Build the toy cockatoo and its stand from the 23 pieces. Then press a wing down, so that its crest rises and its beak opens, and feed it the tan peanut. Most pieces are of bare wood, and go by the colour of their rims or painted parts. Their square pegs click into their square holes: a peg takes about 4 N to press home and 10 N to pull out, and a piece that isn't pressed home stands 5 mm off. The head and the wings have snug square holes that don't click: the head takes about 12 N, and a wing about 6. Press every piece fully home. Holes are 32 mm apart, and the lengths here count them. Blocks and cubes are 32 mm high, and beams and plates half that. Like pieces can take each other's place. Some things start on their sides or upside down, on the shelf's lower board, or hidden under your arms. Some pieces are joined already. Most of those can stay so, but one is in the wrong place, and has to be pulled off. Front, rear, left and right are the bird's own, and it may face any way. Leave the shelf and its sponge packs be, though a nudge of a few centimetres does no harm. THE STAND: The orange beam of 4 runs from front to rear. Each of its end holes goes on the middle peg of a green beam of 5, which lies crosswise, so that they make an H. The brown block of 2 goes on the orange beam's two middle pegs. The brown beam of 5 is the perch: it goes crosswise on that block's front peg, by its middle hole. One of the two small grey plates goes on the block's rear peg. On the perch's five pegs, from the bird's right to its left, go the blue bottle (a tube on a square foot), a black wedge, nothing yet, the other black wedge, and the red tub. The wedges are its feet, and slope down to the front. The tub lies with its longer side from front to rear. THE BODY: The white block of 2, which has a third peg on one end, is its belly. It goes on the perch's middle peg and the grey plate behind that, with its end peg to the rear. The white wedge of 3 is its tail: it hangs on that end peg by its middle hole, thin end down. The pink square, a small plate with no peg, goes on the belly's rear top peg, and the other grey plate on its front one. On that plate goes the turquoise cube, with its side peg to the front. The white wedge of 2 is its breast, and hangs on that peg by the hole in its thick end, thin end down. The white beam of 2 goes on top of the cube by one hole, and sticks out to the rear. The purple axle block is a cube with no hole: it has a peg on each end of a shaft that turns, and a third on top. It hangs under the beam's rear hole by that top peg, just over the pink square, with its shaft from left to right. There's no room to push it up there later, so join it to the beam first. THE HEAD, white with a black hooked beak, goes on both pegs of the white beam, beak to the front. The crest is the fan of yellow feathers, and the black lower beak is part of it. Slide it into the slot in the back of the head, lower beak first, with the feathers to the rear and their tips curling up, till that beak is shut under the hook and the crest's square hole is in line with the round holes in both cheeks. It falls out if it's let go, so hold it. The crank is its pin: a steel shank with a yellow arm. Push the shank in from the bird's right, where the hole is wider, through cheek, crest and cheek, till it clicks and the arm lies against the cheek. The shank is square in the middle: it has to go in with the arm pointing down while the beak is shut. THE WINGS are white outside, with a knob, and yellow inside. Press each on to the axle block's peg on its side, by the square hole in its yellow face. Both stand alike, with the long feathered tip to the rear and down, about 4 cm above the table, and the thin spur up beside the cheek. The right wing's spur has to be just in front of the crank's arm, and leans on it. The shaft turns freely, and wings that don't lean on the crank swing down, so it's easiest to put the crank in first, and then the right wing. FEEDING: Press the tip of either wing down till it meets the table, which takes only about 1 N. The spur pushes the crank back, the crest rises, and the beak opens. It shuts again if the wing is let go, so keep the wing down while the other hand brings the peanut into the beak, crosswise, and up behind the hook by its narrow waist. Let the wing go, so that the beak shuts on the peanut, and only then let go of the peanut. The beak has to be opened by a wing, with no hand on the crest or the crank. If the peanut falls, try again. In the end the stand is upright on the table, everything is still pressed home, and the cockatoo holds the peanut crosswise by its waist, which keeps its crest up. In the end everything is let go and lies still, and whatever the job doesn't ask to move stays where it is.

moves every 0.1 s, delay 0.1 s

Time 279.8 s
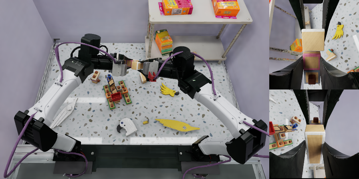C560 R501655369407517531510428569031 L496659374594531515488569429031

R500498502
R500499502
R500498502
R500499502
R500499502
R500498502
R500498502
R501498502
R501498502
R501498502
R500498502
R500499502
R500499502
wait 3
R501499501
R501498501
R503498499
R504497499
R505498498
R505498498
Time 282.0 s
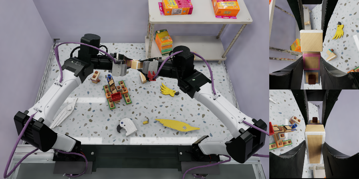C560 R501655369407517532510428569031 L496659373594531515488569429031

R504499499
R502500500
R501500500
R500501501
hold
hold
hold
R502499499
L499501501
hold
L499501501
L499501501
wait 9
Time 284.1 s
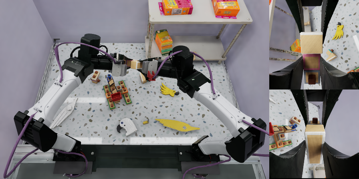C560 R500655369407517531510428569031 L496659373594531514488569429031

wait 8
R499501501
R498501501
R497502502
R496502504
R496502504
R496502504
R496502504
R496502504
R496502503
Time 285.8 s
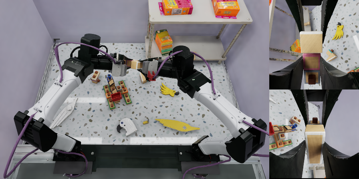C560 R501655369407517532510429569031 L496659373594531514488570429031

R497502503
R498501502
R499501502
R498501502
R498501502
R499501502
R499501502
R499500501
R499500501
R499500502
R499501502
R499501501
R499500501
R499500502
R499501502
R499501501
R499500501
R499500501
R499500502
R499501502
R494510503499501499490 L507492492502504497490
R490520505497502498490 L513483483503509494490
R489529506495501499490 L514481481504510493490
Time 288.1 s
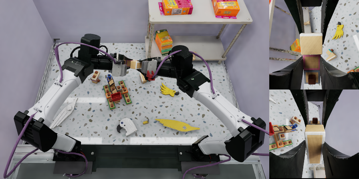C560 R500655370407518532510429569031 L496659373594531515488569429031

R489538505494500500490 L515478478504512493490
R491539505491496498490 L515478478504512493490
R493540504488493496490 L516478477504513492490
R492536503488496491490 L517475477505513491490
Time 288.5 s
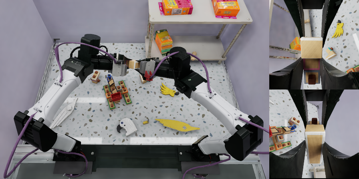C560 R498657371407516532512429569031 L495660374593533516488569428031

R492533501489499488490 L519474476505514491490
R495535498492503489490 L521474473505516490490
R496536495495506493490 L522474472506516491490
R497536496495503495490 L522474473506516491490
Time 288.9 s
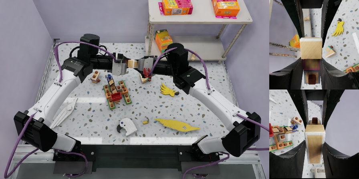C560 R497657372407520531509430571031 L494660375592533518490568427031

R498536497493499496490 L522474473506516491490
R500523498494498498490 L517479480505512492490
R501514497496498499490 L513484486504509494490
R503507497498498500490 L510488489503507495490
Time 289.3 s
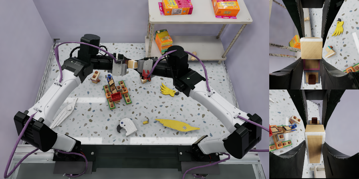C560 R497657372408519533511429570031 L494660375592534518489568428031

R503502496499498501490 L508491493502506496490
R504497496500498502490 L506494495502504497490
R503495494501498502490 L505495496502504497490
R504493494502498502490 L504497498501502498490
R504491494502498503490 L502499500
R504490494502498503490 L500502502501500499490
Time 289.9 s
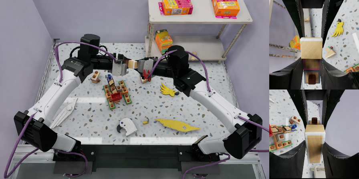C560 R498657372407518533511429570031 L495660374593533517489568428031

R504489494503498503490 L499504504500499500490
R505487494503498503490 L498506505500498501490
R505486493503498504490 L498506505
R504486493503498504490 L498506504
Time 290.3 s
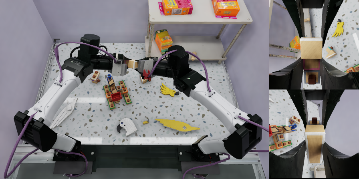C560 R498657372407518533511429570031 L495660374593533517489568428031

R504486493503498504490 L499506504
R505486493503498503490 L499506504
R505486493503498504490 L499506504
R505486493503498504490 L499506504
R504486493503498504490 L499506504
R504486493503498503490 L499506504
R504486493503498504490 L498506504
R504486493504498504490 L498506503
R504485493504498504490 L498505504
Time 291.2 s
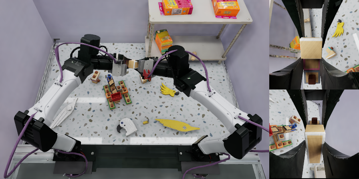C560 R498657372408519533511430570031 L495660374593532517489569428031

R504485493504498504490 L498505503
R504485493504498504490 L498505503
R503485493504498504490 L498505503499498502490
R503485493504498504490 L497505503499498502490
R503486493504498504490 L497505503499498502490
R503486493504498504490 L497505503499498502490
R503486493504498504490 L497505503499498502490
R503486493504498504490 L497505503499498502490
R503486493504498504490 L497505503499498502490
R502487494504498504490 L497505504499497502490
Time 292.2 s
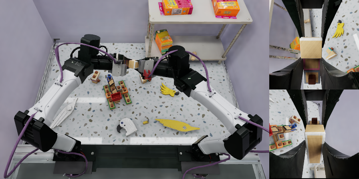C560 R498657371408518533511429570031 L495660374593532516489569429031

R501488496503498503490 L496506505498497502490
R500488497503498503490 L495506506498496502490
R500488497503498503490 L495506506499496502490
R499488497503498503490 L495506506498496502490
R499488497503498503518 L495506506498496502490
R500488497503498503518 L495506506499496502490
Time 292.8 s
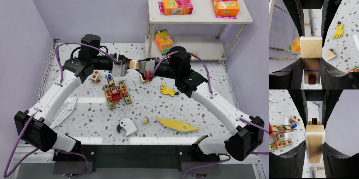C560 R499657371407518533511429570031 L496660374594531515488569429031

R499488497503498503518 L495506506499496502490
R499496499 L498503502
R497508504
R496514506496500497500 L502499498
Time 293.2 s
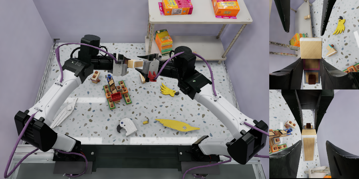C560 R500650369406510532514425565048 L494662376592534520490569428031

R497516506495500497500 L502498497
R506516503494500496500 L503498497
R515515500494501496500 L503498497
R514515500494501496500 L503497497
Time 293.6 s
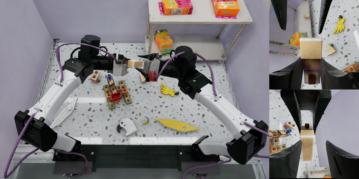C560 R501649369406509532515425564048 L494662376592535520490568428031

R515517496494500495500 L503497497
R512524495492499494500 L503497497
R512531498491499493500 L503497497
R511533500490500493500 L503497497
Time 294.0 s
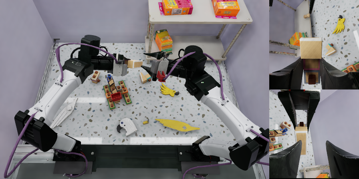C560 R506644367406506533517423561048 L494662376591535520490568428031

R508532500490499493500 L503497497
R506531500490499493500 L503496497
R506531500490499493500 L503497497
R506531501490500494500 L503497497
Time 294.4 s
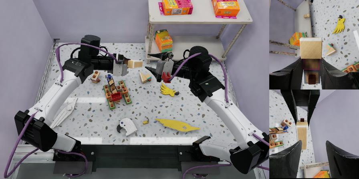C560 R510644366406506533516423561048 L494662376591535520490568428031

R505531501490500494500 L503497497
R503531502490500494500 L503497497
R500531503490500494500 L503497497
R498532504490500494500 L502497497
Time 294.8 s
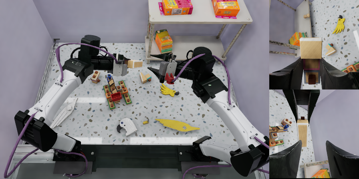C560 R512643365406506533516423561048 L494662376592535520490568428031

R498532505490500494500 L502497498
R498531505490500494500 L502497498
R498530505490500494500 L502497498
R498530505490500494500 L502497499
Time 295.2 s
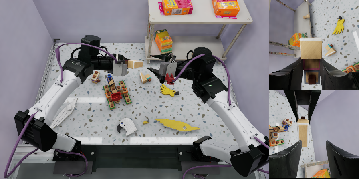C560 R512644365406507533516423561048 L494662376592534520490568427031

R498530506490500494500 L501497499
R498530506491500494500 L501497499
R498529506491501494500 L501497499
R498529506491501494500 L502497499
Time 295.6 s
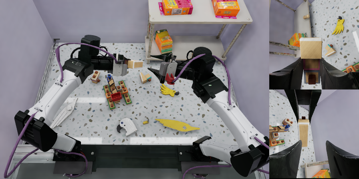C560 R512644364406507532516423562048 L494662376592534519490568427031

R498530506490501494500 L502497499
R498529506490501494500 L501497499
R498529506490501494500 L501497500
R498529506491501494500 L501498500
R498528506491501494500 L501497500
R498528506491501495500 L501497500
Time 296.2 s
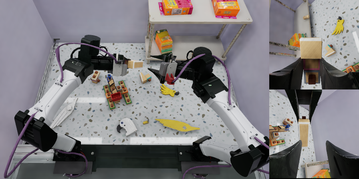C560 R512644364406507532515423562048 L494662375592534519490568427031

R498528506491501495500 L501498500
R497528506491501495500 L501497500
R497528506491501495500 L501498500
R498528506491501495500 L501498500
R498528506491501495500 L501497500
R497528506491501495500 L501497500
R497528506491501495500 L501498500
R498528506491501495500 L501498500
R497541513485503496511 L500504503495497502490
R496555521480505497511 L498511506490494504490
R496559523478506498509 L498513508488493505490
R497565528475508499500 L494514511487490507490
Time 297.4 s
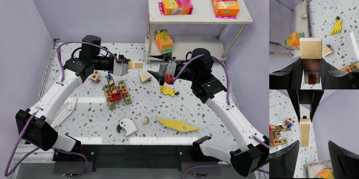C560 R512648365406509533516426565058 L494665376591537518490563423031

R498566529474509500500 L492511512487488508490
R499559526477509500500 L492507510489488507490
R500561525476510501500 L490509510488487508490
R501562523475511502500 L489512509486487509490
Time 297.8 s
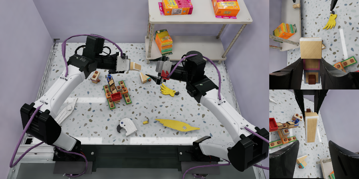C560 R512660370407512535520438576059 L493670378587545519493551414031

R501557520478510501500 L490509508488488509490
R503561520476511501500 L490511507488487510490
R504562519476511502500 L488514505487486511490
R504556516478510502500 L490510504489488509490
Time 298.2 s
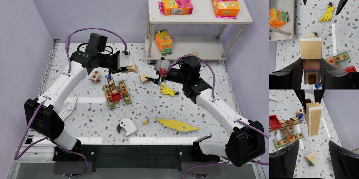C560 R512671374409514539527451583059 L491675380582554521498539408031

R505561515476511502500 L489511504488488510490
R506562513476511503500 L488513503487487511490
R505554511479510502500 L490509502490489510490
R507556509478510502500 L488511500488487511490
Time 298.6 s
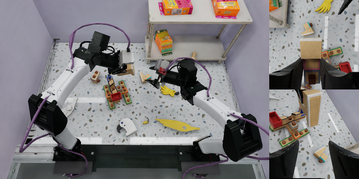C560 R513682377411517542535466587059 L488680381574563521506526404031

R507552507479510502500 L486513498487486513490
R507551505480510502500 L484514499485485515490
R508552504480510502500 L482517498484484516490
R507547503482509501500 L481518496485484516490
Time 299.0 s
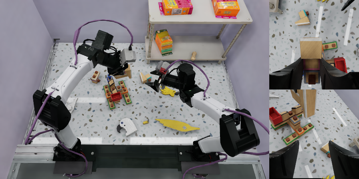C560 R515691377413519545542479589059 L486685382565573520515514402031

R507542503484508501500 L481518493486485516490
R506536503486507500500 L484516493490488514490
R505533503488506499500 L487513495493491511490
R504532502489506498500 L489511496496493509490
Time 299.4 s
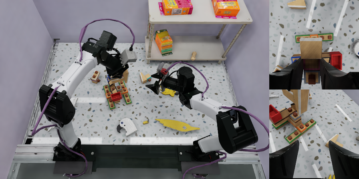C560 R516696378414519548546488588059 L482692381554583516526502404031

R504531502489505497500 L492510497497495507490
R504532502489505497500 L493512497498497506490
R504532501490504497500 L495514497498498505490
R504531501490504497500 L495514497499499505490
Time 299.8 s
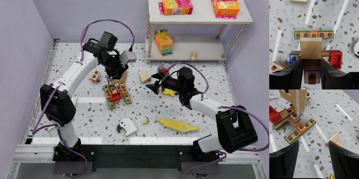C560 R516696378415519549548490587059 L481694380550585516530500405031

R504531501490504496500 L497511500500499504490
R503530502490504496500 L498509501501499504490
R503530502491503496500 L498507501502499503490
R503529502491503496500 L498507501502500503490
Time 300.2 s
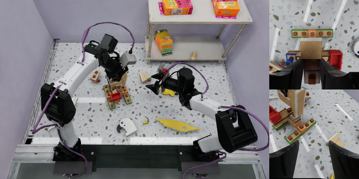C560 R516697378415519549548491587059 L480697380549586515531499405031

R503529501491503496500 L498505500501500503490
R503528501491503496500 L498500501502500503490
R504528501491503496500 L499499501502500503490
R503528501491503496500 L498499501502500503490
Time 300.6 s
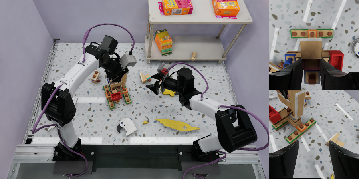C560 R516697378415519549548491587059 L480698379549586515531498405031

R503528501491503496500 L498499501502500503490
R503528501491503496500 L498499501502500503490
R503528501491503496500 L499499501502500503490
R503528501491503496500 L499499501502500503490
R503526501492503496500 L499499501502500503490
R503519499493502497500
R502512498495501498500 L499499501
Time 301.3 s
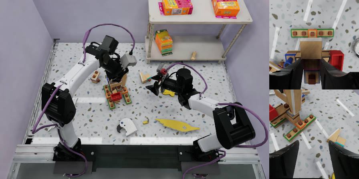C560 R517702379416523550550494587059 L480699379548587515531499405031

R501506498497501499500
R501505498
R501505498
R500505497
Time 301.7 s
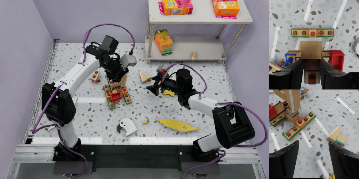C560 R517703379417524550551495586059 L480699380547587515531500405031

R500505497 L499498501
R500505497 L499498501
R500504498 L499498501
R500503498 L499498501
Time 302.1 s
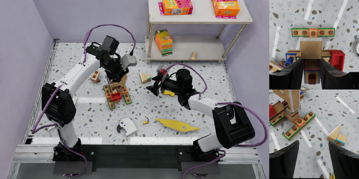C560 R517703379417525551551495586059 L480699380546587516531501405031

R500503498 L500498501
R501503499
R500502499
R500502499 L500498500
R500502498 L500498500
R500502499
R500502499 L501501499
R500502498 L501504499
R500502498 L502506498
R500502498 L500508498
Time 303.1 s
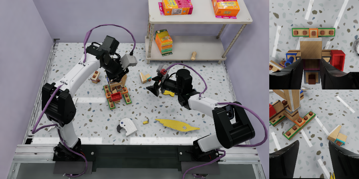C560 R517704379417525551551496586059 L480699380546587516531501405031

R500502499 L498510497
L497507497
L498504498
L498501499
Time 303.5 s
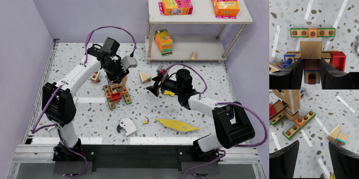C560 R517704379417525550551496586059 L480701379546588515531501405031

L498500499
L498500498
L498500498
L497500498
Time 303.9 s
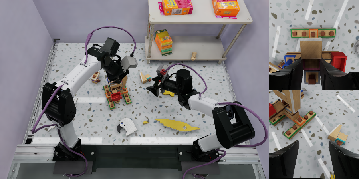C560 R517704378418526550551496586059 L480701380546587516531501405031

L497500497
L497500498
L497500497
L498500498
L498500498
L498500497
L497500498
L498500498
L497500498
L498500497
L498500498
L497500498
L497500497
L497500497
L498500498
L498500498
L498500498
L498500498
L498500498
L498500498
L498500498
L498499498
L498498498
L498496499
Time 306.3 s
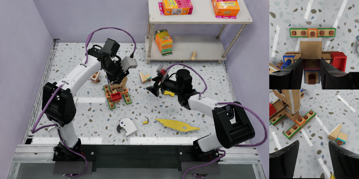C560 R517704378418526550551496586059 L480703379546588515531500405031

L499495499
L499495500
L499494500
L498494500
L498493499
L498493499
L498493500
L498494500
L499494500
L499494500
L499494500
L499494500
L499494500
L499494500
L499495500
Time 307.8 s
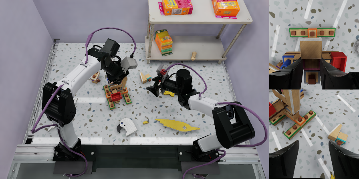C560 R517704378418526550551496586059 L480703379546588515531500405031

L499496500
L499498500
hold
hold
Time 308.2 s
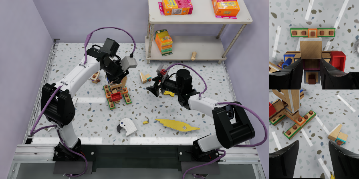C560 R517704378418526550551496586059 L480702379546587516531501405031

hold
L500503500
L500505500498500500490
L500507500
L500508500
L501509499497500501490
L501510499497500501490
L501512499498500500490
L500514500500500499490
L500516499
L501513499
L501508500
L501506500
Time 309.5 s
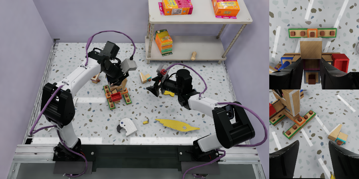C560 R517704378418526550551496586059 L480706379546587516531501405031

L501506500
L501507500
L501507500
L501508500
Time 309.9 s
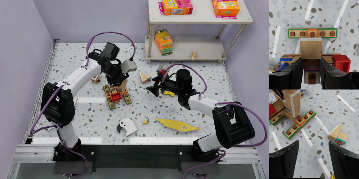C560 R517704378418526550551496586059 L480708379546587516531501405031

L501506500
L501504500
L501502500
L501502500
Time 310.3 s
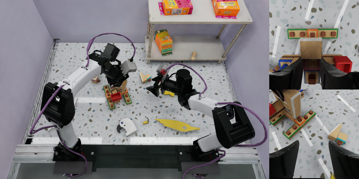C560 R517704378418526550551496586059 L480709379546587517531502405031

L501502500
L501502500
L501502500
L501502500
L501502500
L501502500
L501502500
L501502500
L502501500
L501501500
L501501500
L501501500
L501502500
L501502500
L501502500
L501501500
L502501500
L501501499
L501501500
L501501500
L501501500
L497514494497500502490
L492526488494499504490
L490532485491499507490
L488537482487499510490
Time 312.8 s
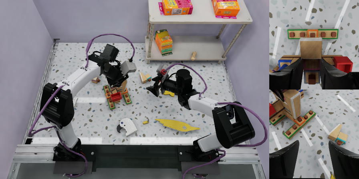C560 R517704378418526550551496586059 L479709379547586518531502405031

L488535483485500510490
L487533484484500509490
L486532484485499507490
L487531482487500506490
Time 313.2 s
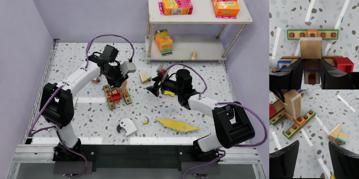C560 R517704378418526550551496586059 L479710379548586517532501405031

L488531481489500508490
L488531480491500510490
L494514490495500506490
L500497501500500502490
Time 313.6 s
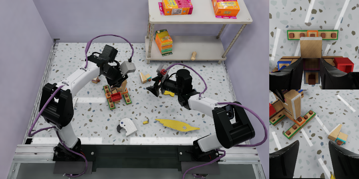C560 R517704378418526550551496586059 L479710379549585518532501405031

L498497502
L498497501499500503490
L498497501499500503490
L499497501499500503490
L499497501499500503490
L499497501499500503490
L498497501499500503490
L498497501499500503490
L498497502
